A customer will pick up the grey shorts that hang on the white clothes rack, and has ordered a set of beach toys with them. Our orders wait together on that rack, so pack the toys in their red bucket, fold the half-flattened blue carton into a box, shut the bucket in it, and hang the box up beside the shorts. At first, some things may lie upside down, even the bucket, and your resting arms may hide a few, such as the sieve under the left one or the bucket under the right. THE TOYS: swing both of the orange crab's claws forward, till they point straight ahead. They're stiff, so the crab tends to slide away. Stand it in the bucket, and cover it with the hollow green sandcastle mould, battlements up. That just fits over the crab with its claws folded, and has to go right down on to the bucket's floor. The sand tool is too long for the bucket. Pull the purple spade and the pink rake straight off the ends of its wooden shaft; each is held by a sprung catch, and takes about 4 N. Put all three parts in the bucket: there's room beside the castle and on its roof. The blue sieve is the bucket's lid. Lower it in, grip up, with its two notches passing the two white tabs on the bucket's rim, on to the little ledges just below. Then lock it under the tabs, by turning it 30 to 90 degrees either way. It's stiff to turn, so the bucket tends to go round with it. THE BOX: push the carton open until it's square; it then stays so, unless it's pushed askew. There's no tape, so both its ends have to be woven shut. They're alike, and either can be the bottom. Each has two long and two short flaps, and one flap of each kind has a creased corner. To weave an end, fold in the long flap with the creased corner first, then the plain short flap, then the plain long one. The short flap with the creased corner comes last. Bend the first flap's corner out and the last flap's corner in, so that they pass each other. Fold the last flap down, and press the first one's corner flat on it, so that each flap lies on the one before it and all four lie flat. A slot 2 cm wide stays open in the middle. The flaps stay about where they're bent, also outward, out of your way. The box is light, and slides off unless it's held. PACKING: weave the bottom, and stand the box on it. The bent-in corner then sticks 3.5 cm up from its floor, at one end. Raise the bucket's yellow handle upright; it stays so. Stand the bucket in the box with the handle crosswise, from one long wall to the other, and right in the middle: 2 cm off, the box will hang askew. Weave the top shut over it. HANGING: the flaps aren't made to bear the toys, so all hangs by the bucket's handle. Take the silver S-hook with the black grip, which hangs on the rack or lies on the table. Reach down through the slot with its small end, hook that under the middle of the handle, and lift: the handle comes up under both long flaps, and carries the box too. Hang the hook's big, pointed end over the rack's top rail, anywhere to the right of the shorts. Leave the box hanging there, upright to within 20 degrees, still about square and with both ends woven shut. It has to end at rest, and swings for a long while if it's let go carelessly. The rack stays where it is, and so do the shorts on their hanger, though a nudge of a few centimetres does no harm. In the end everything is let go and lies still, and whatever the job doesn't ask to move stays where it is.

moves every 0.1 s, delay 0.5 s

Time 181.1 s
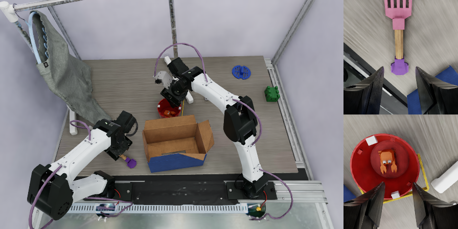C560 R498712393457588521546501589044 L438721332473594519559500581047

R535485510503512500505
R537486509503512499500
R546489507502514499500
R540488506502512499500
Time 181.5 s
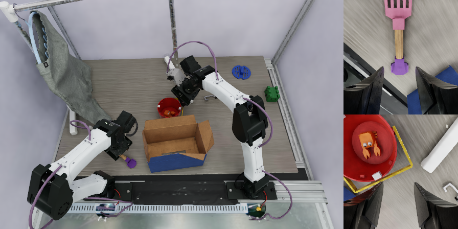C560 R512712396462589526557501582049 L438721333473594519559500581047

R542487506502513498500
R540487506502512498500
R547490503501514497500
R539490501501511498500
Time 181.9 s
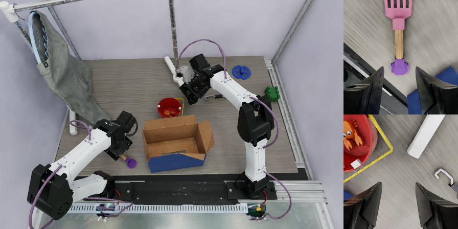C560 R522712398466590529564500577054 L438721333473594519559500581047

R543490501500512498507
R542489502500512497507
R547490502500514497506
R554490504500515496505
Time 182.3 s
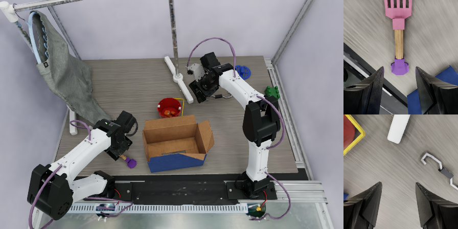C560 R533712400471590532572499570054 L438721333473594519559500581047

R555488505501516496500
R553488505501516497500
R552488505501515497500
R552487506501516497500
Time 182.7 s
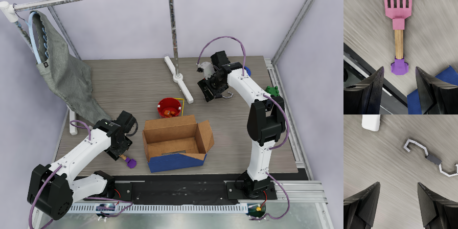C560 R544712402476591533578498562060 L438721333473594519559500581047

R552487507501516496500
R552487509502516496507
R552490509501516496507
R551495508500516497506
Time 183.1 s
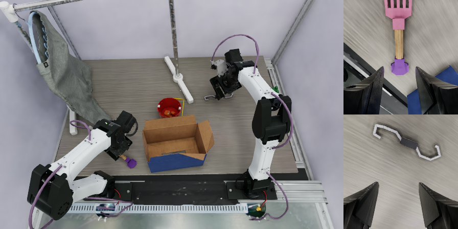C560 R560713405484592535586496551064 L438721333473594519559500581047

R552499507498517497500
R552500507498517496500
R551499506498517496500
R552498506498517496500
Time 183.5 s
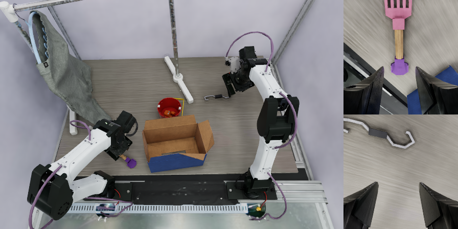C560 R574710407491592538592493538068 L438721333473594519559500581047

R552497505498517496500
R553498505498517496500
R553498504498517496500
R551499503498516497500
